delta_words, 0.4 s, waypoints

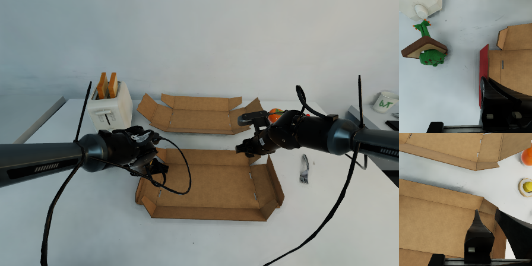R 182 410 366, 0 87 49, 98 -9 17, 37. L -166 446 302, -22 91 35, 97 25 -2, 2. Camera 512, 1 68 73, 100 -2 0

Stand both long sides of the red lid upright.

R left 31 down 4 away 15 ccw 33 tipright 8 open 14 L close 2
